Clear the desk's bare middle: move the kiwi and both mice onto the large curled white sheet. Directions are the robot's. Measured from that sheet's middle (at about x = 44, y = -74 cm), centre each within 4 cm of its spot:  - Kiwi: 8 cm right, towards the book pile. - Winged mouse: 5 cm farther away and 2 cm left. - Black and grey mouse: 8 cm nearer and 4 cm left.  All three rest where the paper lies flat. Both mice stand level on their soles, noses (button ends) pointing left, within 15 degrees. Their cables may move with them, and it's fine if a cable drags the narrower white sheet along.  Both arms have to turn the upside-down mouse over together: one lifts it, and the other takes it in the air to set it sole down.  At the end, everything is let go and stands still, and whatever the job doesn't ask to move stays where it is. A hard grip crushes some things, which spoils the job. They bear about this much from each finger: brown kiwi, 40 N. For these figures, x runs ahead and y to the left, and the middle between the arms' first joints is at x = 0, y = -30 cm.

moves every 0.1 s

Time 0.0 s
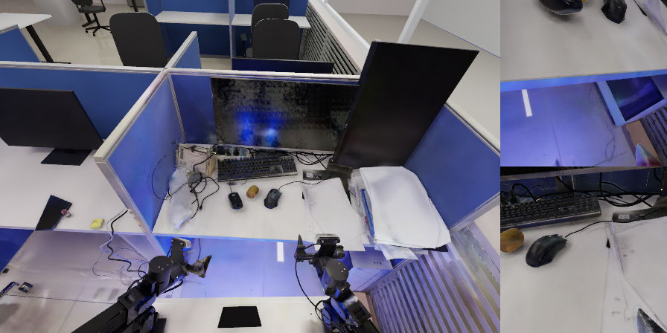C546 R563693343491521597599511507087 L463709332556544570582459460088

R492501508498502500500
R484501516496503500500
R479495523497506502500
R477489528498508504500
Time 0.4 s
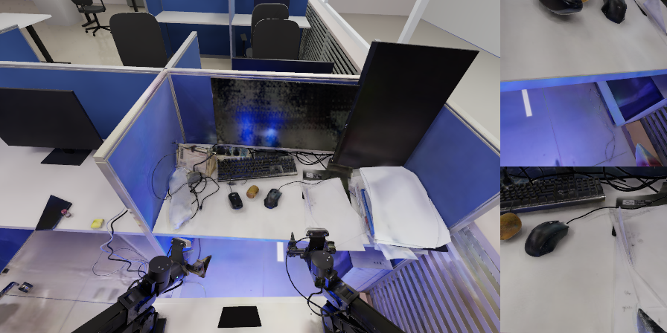C546 R556697349494531595600508503087 L463709332556544570582459460088

R478490528498508505500
R477493527497508505500
R476496527495507504500
R475498528495507503500
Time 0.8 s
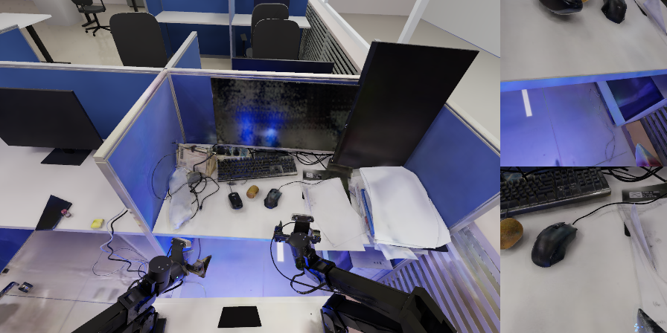C546 R546696359501538592599511495087 L463709332556544570582459460088

R484499519497506502500
R484501517496506501500
R481502522494507501500
R476504526492507501500
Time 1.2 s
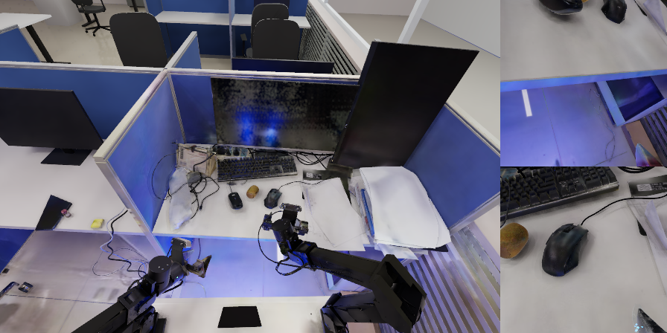C546 R538697368506545589599512487087 L463709332556544570582459460088

R485504517494505500500
R485505515495505500500
R481505520494506500500
R476505525493507500500
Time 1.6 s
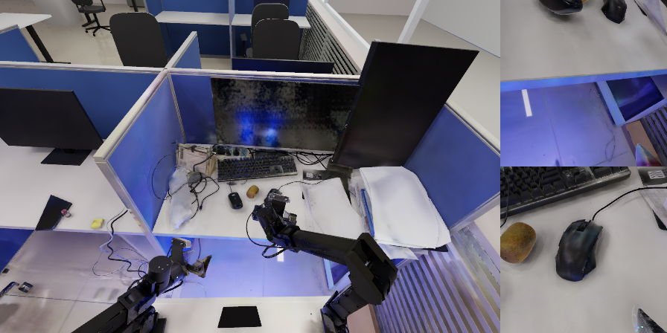C546 R529699376511552585598511481087 L463709332556544570582459460088

R485504516494506500500
R486505515494506500500
R482506520493506500500
R478508524493507499500
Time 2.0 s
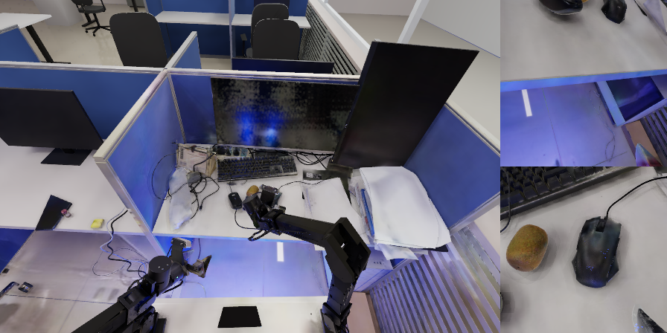C546 R521701384516559579596510473087 L463709332556544570582459460088

R486506514494505499500
R486507514494505499500
R481507519493505500500
R479510521493506500500
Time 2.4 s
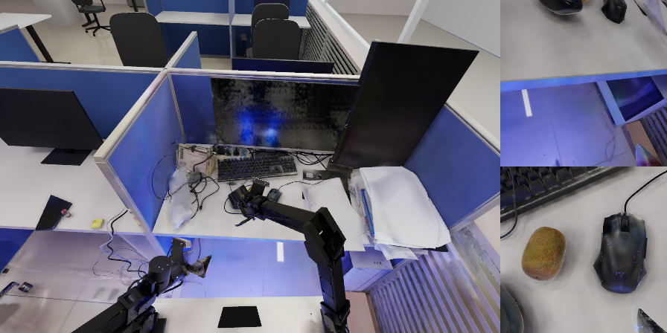C546 R513704392520565573594508467087 L463709332556544570582459460088

R488508511494504500500
R491507509495504499500
R490505510496503499500
R490506510496503500500
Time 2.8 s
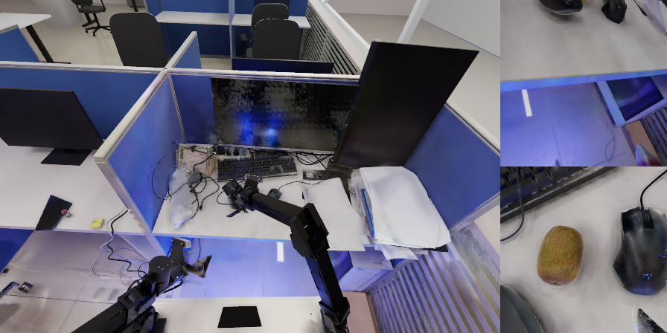C546 R508707397523569568592506462087 L463709332556544570582459460088

R492505507496503500500
R495503505497502500500
R497503503497502499500
R497502504497502499500
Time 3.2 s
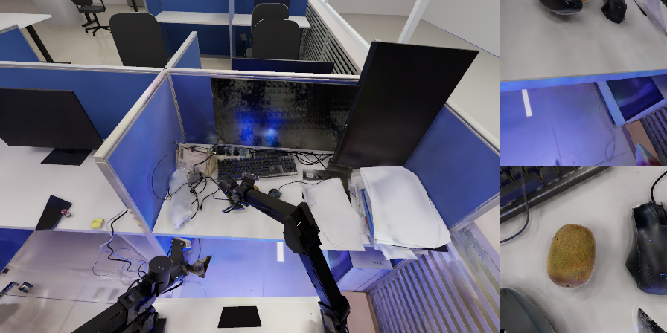C546 R505708400525571565591505460087 L463709332556544570582459460088

R497503503
R498503503
R497502503498501500500
R498501502
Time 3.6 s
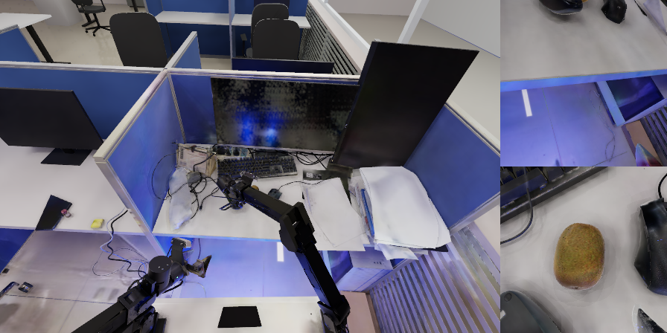C546 R503710402525573564591504459087 L463709332556544570582459460088

R500500500
hold
hold
hold
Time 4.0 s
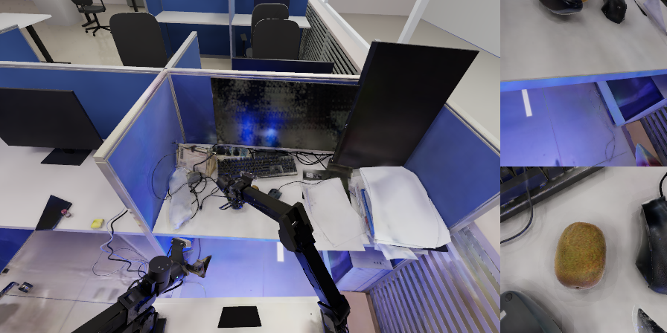C546 R503710402525573563591504459087 L463709332556544570582459460088

hold
hold
hold
hold
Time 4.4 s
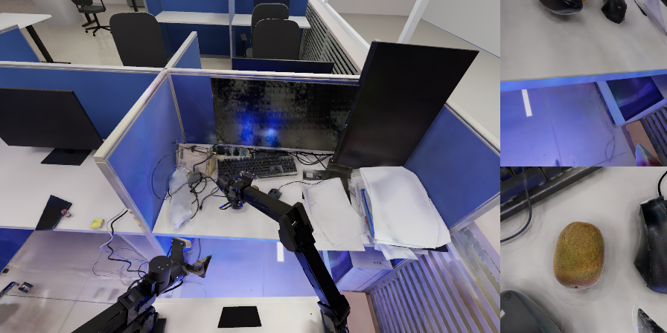C546 R503710401526573563591504458087 L463709332556544570582459460088

R504505506498500499500
R507512513497500499500
R511522518495499499500
R512525519495499498500
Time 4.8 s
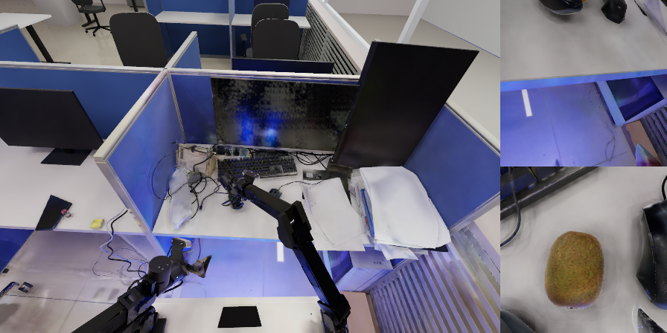C546 R506715407527575560590501457087 L463709332556544570582459460088

R508519516496498499500
R503515513497498500500
R502513511
R504512509498499500500
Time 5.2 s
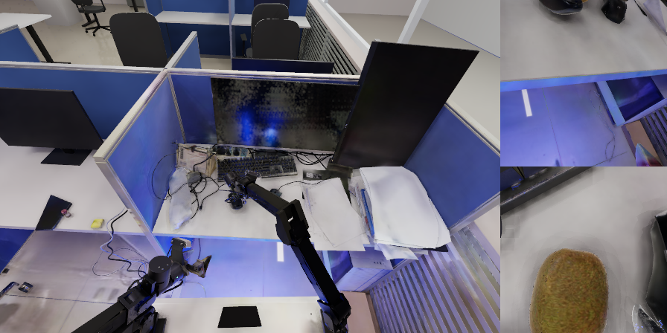C546 R509721411527577557591499458087 L463709332556544570582459460088

R503510508
R501507506
R501506505
R500506505
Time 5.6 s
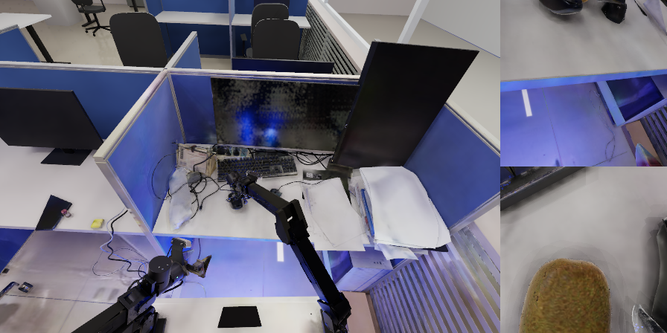C546 R510724413527578556591499458087 L463709332556544570582459460088

R501506506499499500500
R501506506
R501506504
R500504502
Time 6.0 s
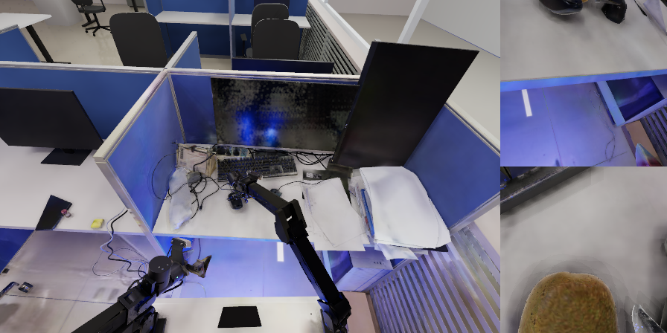C546 R510726415527578556591498458087 L463709332556544570582459460088

hold
hold
hold
R500501499500499500494
R500501500500499500494
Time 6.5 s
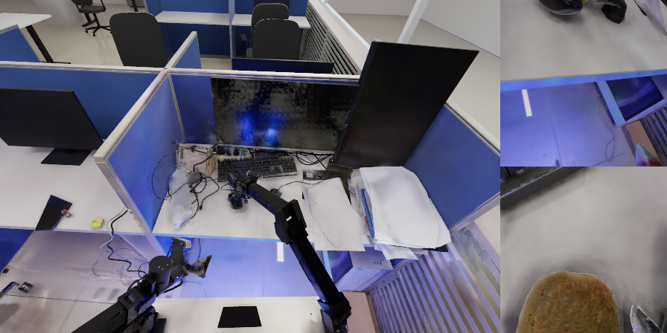C546 R510727415527579555591498459084 L463709332556544570582459460088

R500499500500499500487
R499496502501500501487
R499496502501500501487
R499496501501500501487
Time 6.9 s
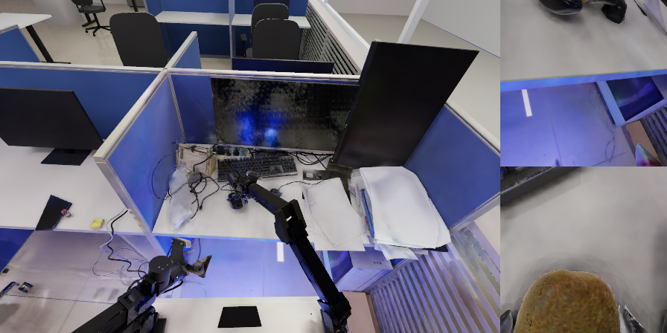C546 R510728415527579555591497459068 L463709332556544570582459460088

R499497501501500501487
R499497501501500501487
R499497501501500501487
R499497501501500501487
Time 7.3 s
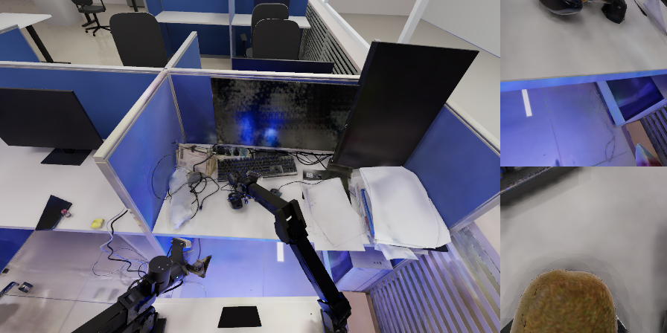C546 R511728415527579555591497459047 L463709332556544570582459460088

R499496501501500501487
R499496501501500501487
R499496501501500501487
R499496501501500501487
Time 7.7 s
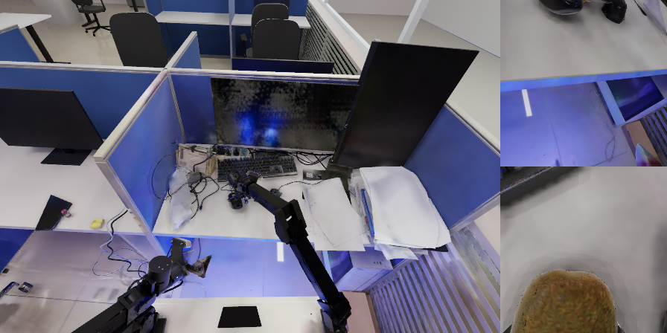C546 R511728415527579555591497459043 L463709332556544570582459460088

R499496501501500501494
R499497501501500501494
R499497501500500500494
R499497501500500500504
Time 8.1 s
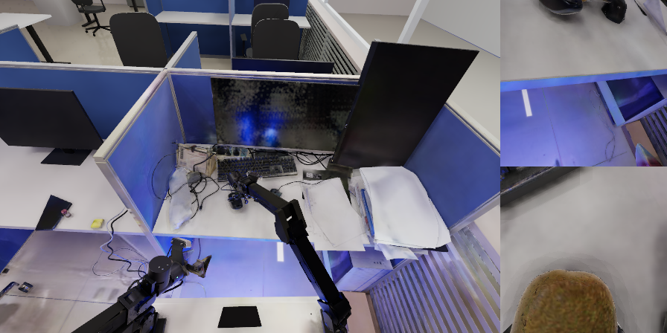C546 R510727415526579555591498459043 L463709332556544570582459460088

R500498501
hold
R502490497501501499500
R504480494501502499500
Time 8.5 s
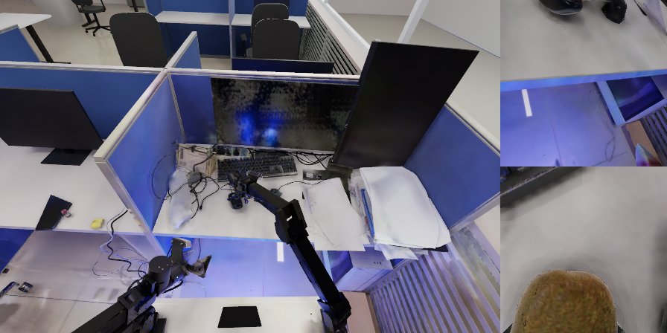C546 R510726414526579555591498459044 L463709332556544570582459460088

R512465489501505499500
R520453487502507500500
R535454485502510499500
R547460486502512498500
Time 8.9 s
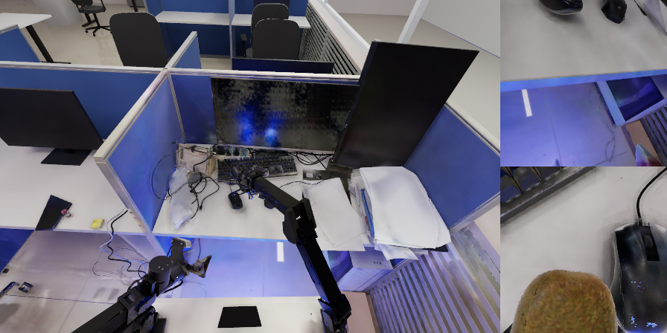C546 R518711409529580553588499453044 L463709332556544570582459460088

R549472489501511497500
R545481493501510497500
R540485493502509498500
R525490495502506498500
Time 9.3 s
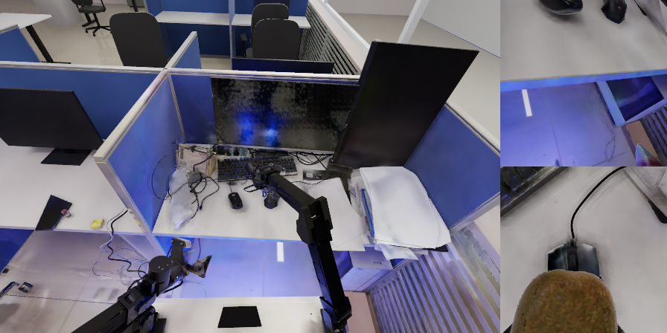C546 R534705405536580548582498443044 L463709332556544570582459460088

R526489498502506498500
R533491497502507498500
R541490496502508498500
R529491499503506498500
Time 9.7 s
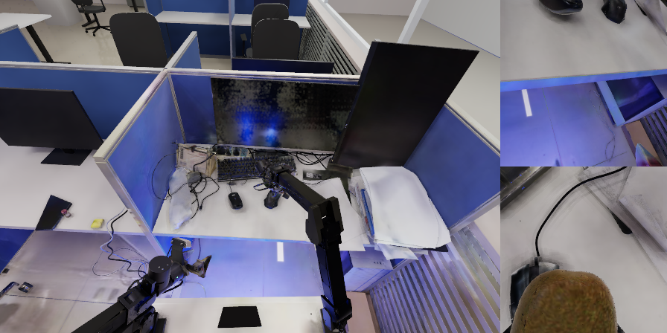C546 R544703404539580545578497437044 L463709332556544570582459460088

R526493499502506498500
R531494497502506499500
R541494496502508499500
R529494499502506499500
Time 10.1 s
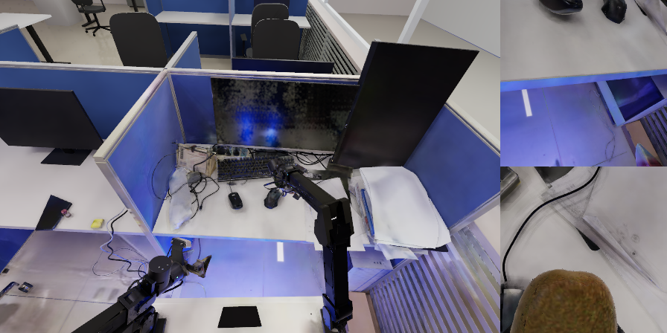C546 R556701402543579543572498431044 L463709332556544570582459460088

R525496499501505499500
R530497498501505499500
R540497497501507499500
R528496499502505498500
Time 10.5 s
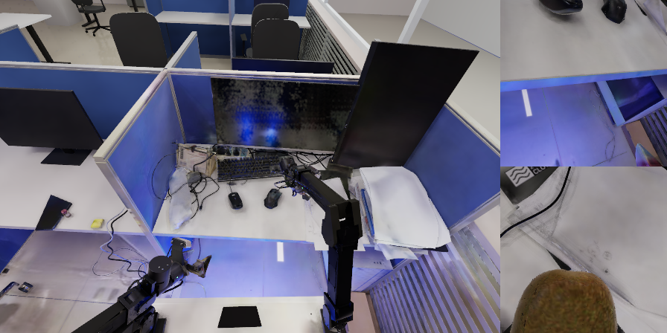C546 R569701401547579539566498425044 L463709332556544570582459460088

R525498499501504499500
R530499498501505499500
R540499497501507499500
R528499499501505498500
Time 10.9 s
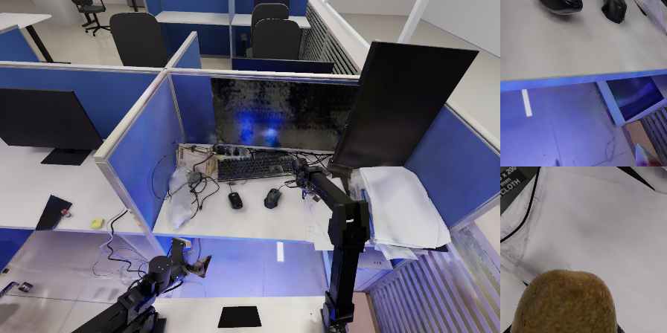C546 R580701399549579536560498420044 L463709332556544570582459460088

R524500499501504499500
R530502498501505499500
R540503497501507499500
R527500499501504498500
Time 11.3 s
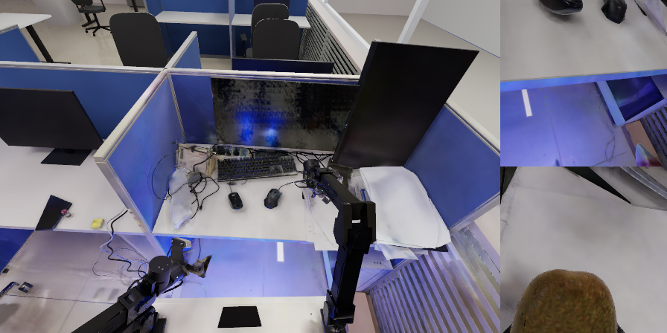C546 R590703398552579532555498416044 L463709332556544570582459460088

R524502500501503499500
R529504499501504499500
R539507497501507499500
R527504499501505498500
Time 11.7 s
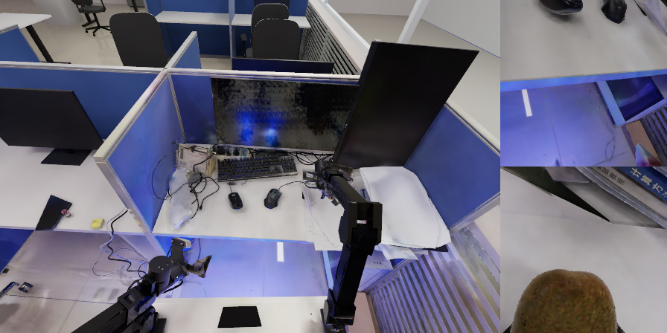C546 R603704397554579529549499413044 L463709332556544570582459460088

R524508500500504499500
R528514499500504499500
R537518497500506499500
R525511499500504499500
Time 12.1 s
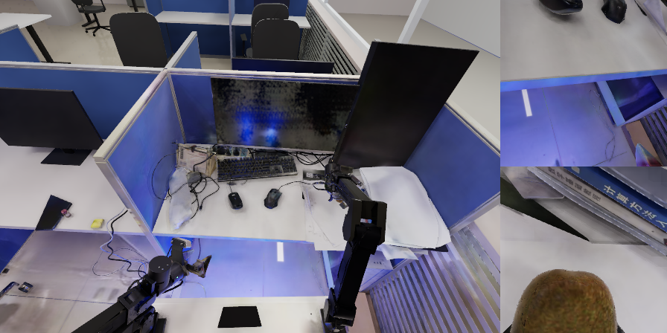C546 R612708395556579526544499410044 L463709332556544570582459460088

R521514501500503499500
R523520501500503499500
R528524499500505499500
R519515499500503499500
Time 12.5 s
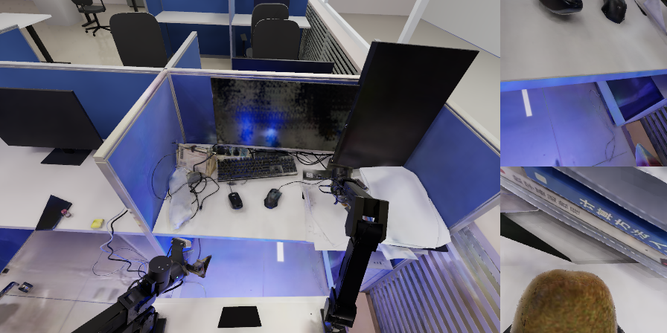C546 R622716394557579522539498408044 L463709332556544570582459460088

R512513502501502499500
R510514503
R511517501
R510514500500502499500
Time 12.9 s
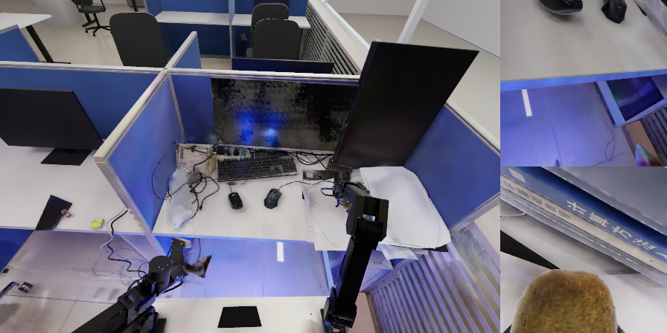C546 R625721395557579522537499407044 L463709332556544570582459460088

R508510501
R506509501
R506508501
R505508501
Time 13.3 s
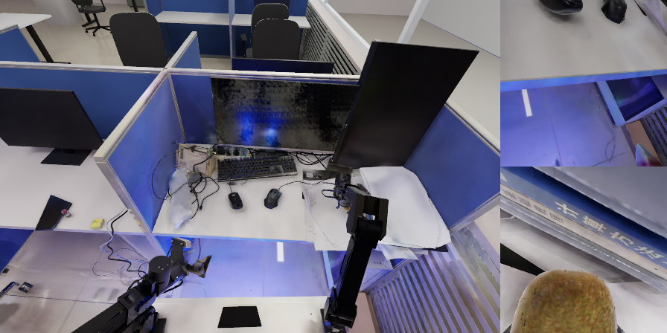C546 R627723395557579522536499407044 L463709332556544570582459460088

R504509501
R504509500
R504507500
R503504501
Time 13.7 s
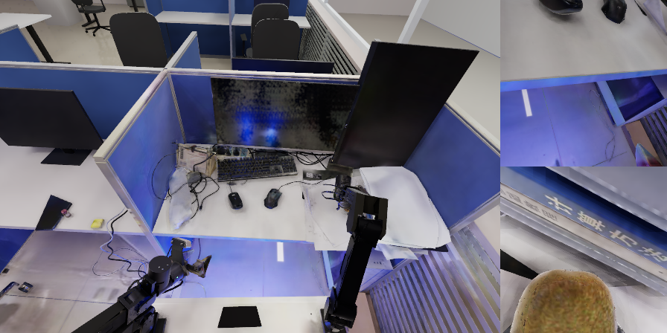C546 R628726394557579522536499407044 L463709332556544570582459460088

R502502501
R501502501
R501502501
R501502501
R501501501
R501502501
R501502501
R501501501
R501501501
R501502501
R501501501
R501501501
R501501501
R501502501
R501502501
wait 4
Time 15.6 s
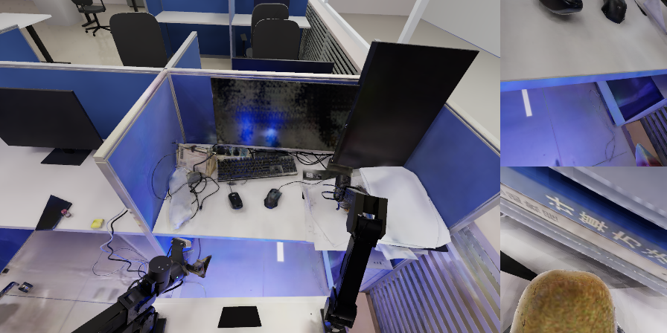C546 R628726395558579522536499407044 L463709332556544570582459460088

hold
hold
hold
R500500500499501500540
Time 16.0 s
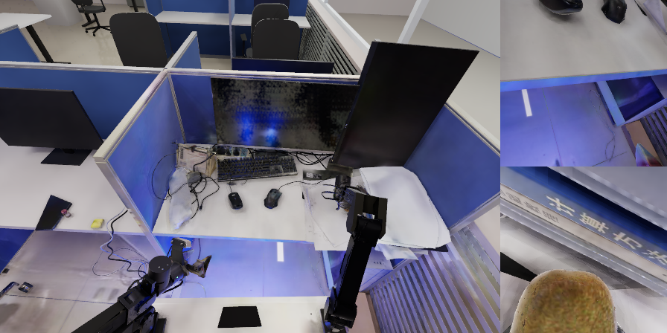C546 R628726395558578522536499407049 L463709332556544570582459460088

R500500500499501500540
R500501498499501500532
R500502496499500500512
R500501496
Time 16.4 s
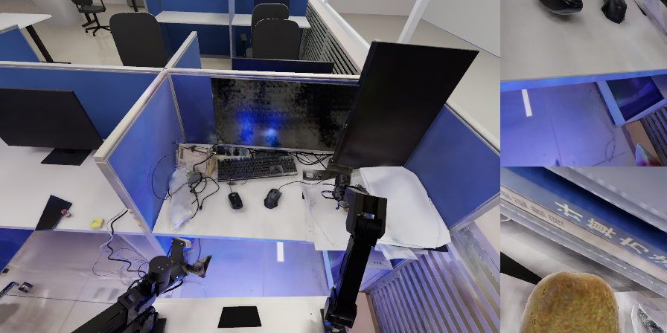C546 R628726396559578522536499407087 L463709332556544570582459460088

R500501497
R499501497
R500501497
R500501497
R500501497
R493493495
R486485493
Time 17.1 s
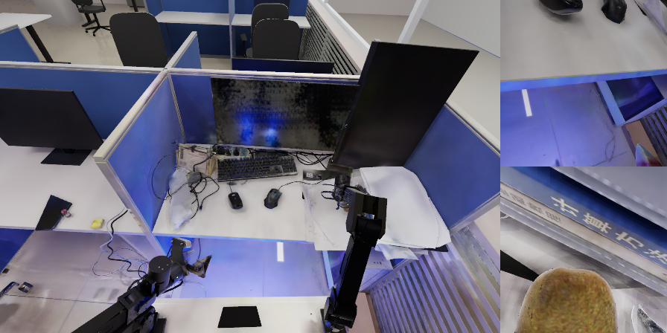C546 R627725395558578522537498407087 L463709332556544570582459460088

R475473491499498501500
R468465490499497502500
R459465490497496502500
R453467491497495502500
